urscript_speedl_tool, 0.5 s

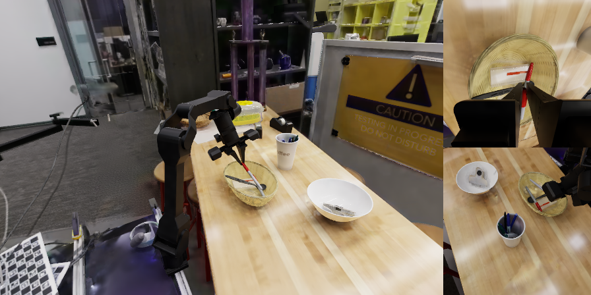R 48 442 727, 35 92 -14, 90 -30 31, 4. Camera 536, -2 46 89, 100 5 0

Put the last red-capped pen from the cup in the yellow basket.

speedl(in_tool([0.012, -0.014, 0.050, 0.03, 0.15, 0.05]), a=5)
rq_move(255)
